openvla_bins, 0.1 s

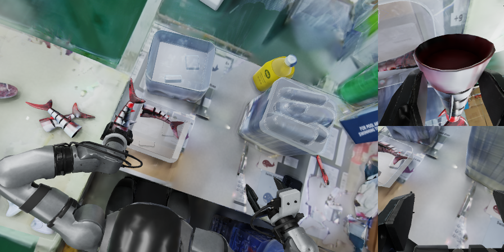R 201 160 655, -29 -67 68, 96 -16 25, 80. L -211 5 738, -11 -44 89, -85 -43 -32, 48. Camera 843, 16 -18 -97

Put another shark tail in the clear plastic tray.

128 128 128 128 128 128 255 130 128 128 127 125 142 13
